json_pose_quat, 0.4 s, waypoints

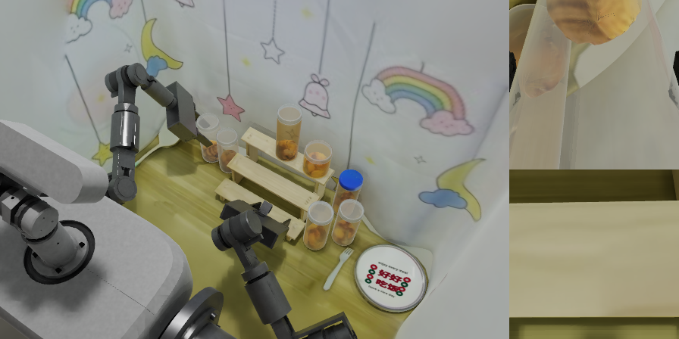R 484 -60 58, 70 -3 -71, -4 -100 0, 94. L 600 251 113, 31 -37 -87, 76 65 0, 68. Camera -69 -349 1176, 49 31 -82, 52 -85 -1
{"right": {"position": [0.484, -0.060, 0.058], "rotation": [0.008, 0.924, -0.020, 0.381], "gripper": 0.094}, "left": {"position": [0.600, 0.251, 0.113], "rotation": [0.227, 0.404, 0.880, -0.106], "gripper": 0.068}}

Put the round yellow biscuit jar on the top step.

{"right": {"position": [0.486, -0.059, 0.061], "rotation": [0.010, 0.925, -0.022, 0.378]}, "left": {"position": [0.595, 0.252, 0.144], "rotation": [0.224, 0.409, 0.879, -0.103], "gripper": 0.058}}
